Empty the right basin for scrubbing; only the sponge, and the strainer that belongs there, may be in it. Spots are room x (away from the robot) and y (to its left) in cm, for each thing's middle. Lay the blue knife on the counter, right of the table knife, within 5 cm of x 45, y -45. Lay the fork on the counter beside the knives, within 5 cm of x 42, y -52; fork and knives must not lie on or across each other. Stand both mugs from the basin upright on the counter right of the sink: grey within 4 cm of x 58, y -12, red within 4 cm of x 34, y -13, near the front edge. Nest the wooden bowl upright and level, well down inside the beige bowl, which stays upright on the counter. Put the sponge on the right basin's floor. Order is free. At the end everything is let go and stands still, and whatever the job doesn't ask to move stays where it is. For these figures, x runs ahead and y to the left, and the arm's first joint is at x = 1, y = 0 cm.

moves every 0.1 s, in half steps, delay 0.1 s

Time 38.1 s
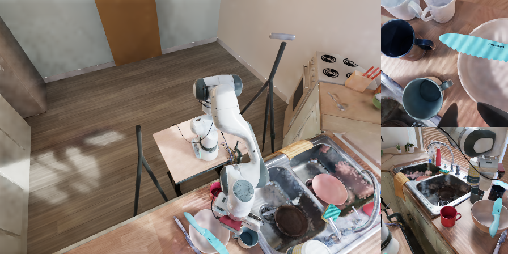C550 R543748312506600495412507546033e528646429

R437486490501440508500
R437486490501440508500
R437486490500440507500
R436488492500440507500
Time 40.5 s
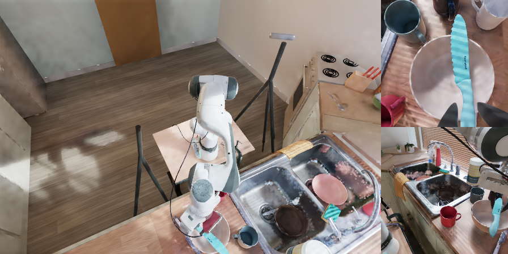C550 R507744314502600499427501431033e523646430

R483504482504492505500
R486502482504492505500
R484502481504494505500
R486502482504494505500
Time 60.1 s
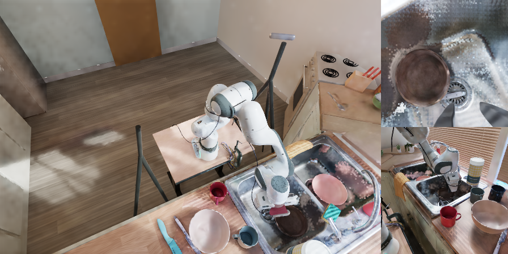C550 R608786338523597500403522494040e546652417

R543570472501508496500
R540560473501508496500
R539552474501506496500
R536544475501506496500
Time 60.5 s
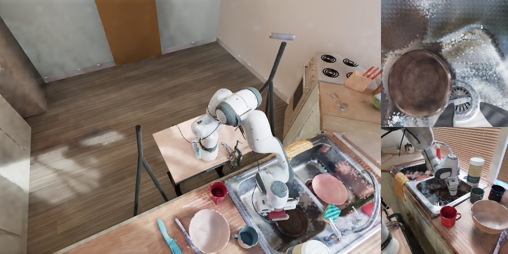C550 R611796337523597500403523498040e551657410

R535538476501506496500
R532532477501504496500
R530528480501504496500e506526462
R528526479501504496500
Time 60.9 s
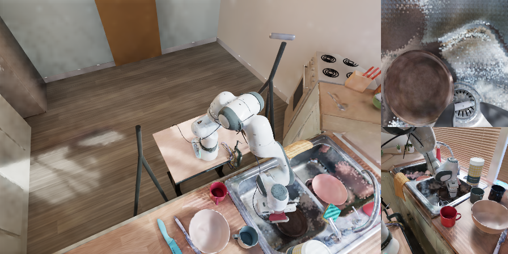C550 R613801336523597500403523499040e553660406

R526526479501506496500
R522526477501506496500
R521522478501506496500
R520516480501504496500
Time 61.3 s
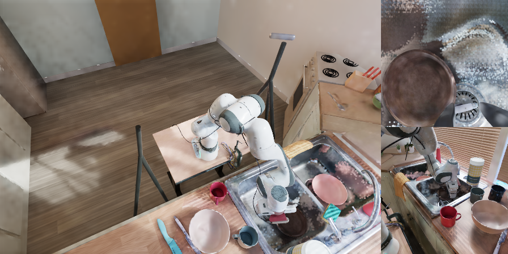C550 R615804336524597500403524500040e554661404

R519510482
R519506482
R518506483
R518506483
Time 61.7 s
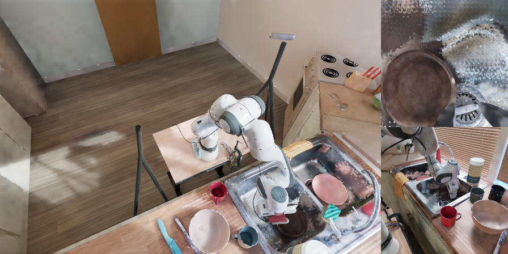C550 R615805335524597501403524500040e554662402

R515506486
R510508487
R505506494
R501502498
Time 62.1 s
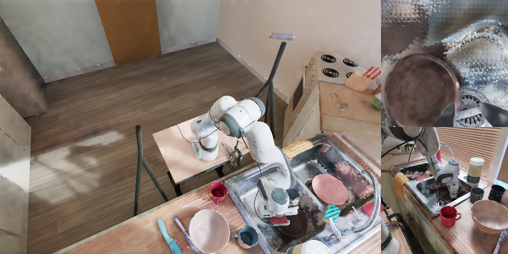C550 R617805334526596500404526501040e554663401

hold
R498496503
R498496503
R496496502
R496496502
R496496502
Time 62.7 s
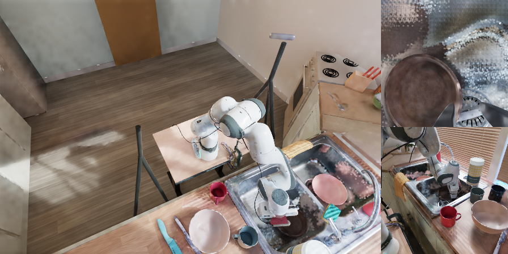C550 R617806333526596501404526502040e554664400

R496496502
R496496502
R496496502
R496496502
R496496502
R496498502
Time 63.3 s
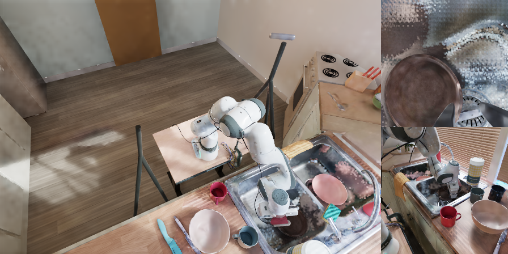C550 R618806333526597500403526501040e554664400

R496498505
R496500505
R496500505
R498500503
hold
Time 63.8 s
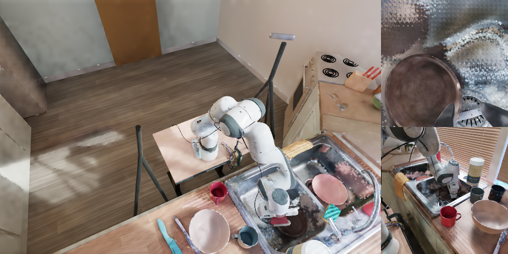C550 R617806333526597500403526501040e554664400

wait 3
R506514505
R514528508
R517544508
R520554503
R522558497
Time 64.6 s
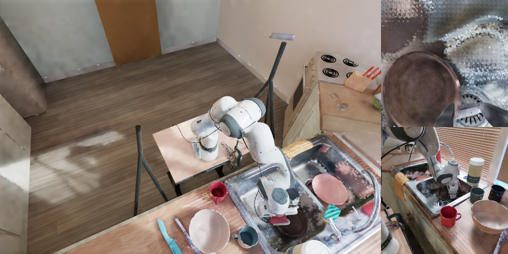C550 R617807335525597501403525501040e554664400

R519550492
R521544488
R524536485
R525534484
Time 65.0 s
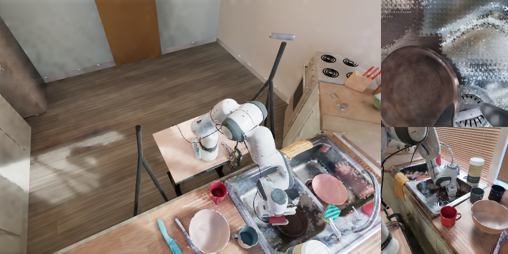C550 R617813336525597501403525501040e556667398

R526534485
R526536485
R526538485
R526534485
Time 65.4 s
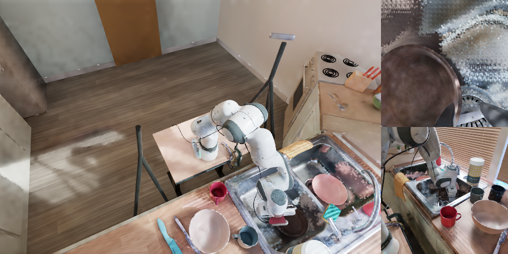C550 R618815336525597501403524501040e557668396

R524528485
R524522485
R521518486
R521516486
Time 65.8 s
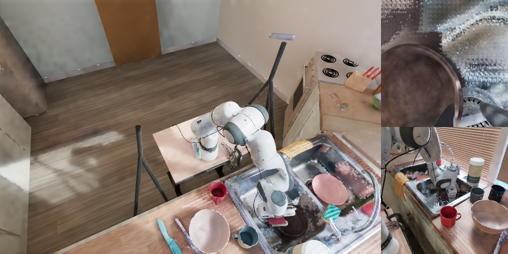C550 R619817336524597501403524501040e558670395

R520516487
R518516489
R513514492
R506510495
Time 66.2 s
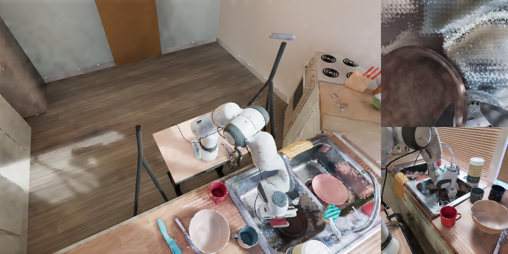C550 R621818335525597500403525501040e559671394

hold
hold
R497492500
R496492502
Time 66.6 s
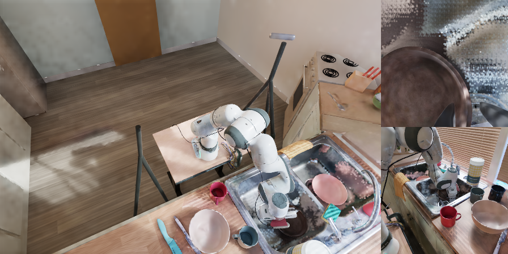C550 R622820334526597500403526501040e559673393

R496492502
R495494504
R495494504
R495494504
R496494505
R496494505
R495496506
R495498506
R495500506
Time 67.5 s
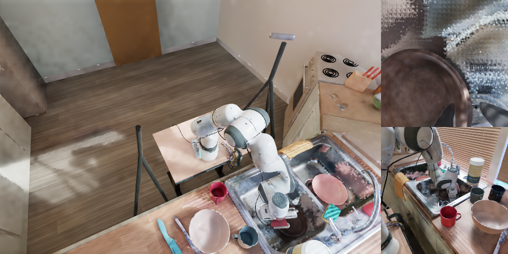C550 R622819334526597500403526502040e559673393

R498500506
hold
hold
hold
